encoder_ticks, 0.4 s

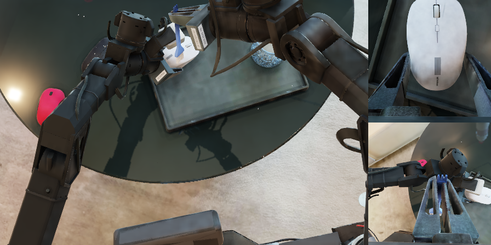R joints 27 108 -106 25 20 4, 433 -59 388, 47 71 -53, 61 -69 -38, 6. L joints -31 160 -132 21 -18 31, 490 -48 53, 23 -58 -78, -93 -37 0, 60. Camera 100 -3 1081, 22 -4 -97, -20 -98 0
2359,3281,846,2328,2280,2097,6,1691,3870,542,2284,1840,2403,60

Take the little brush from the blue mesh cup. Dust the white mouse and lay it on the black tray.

2359,3281,846,2328,2280,2097,0,1694,3900,541,2254,1837,2402,18
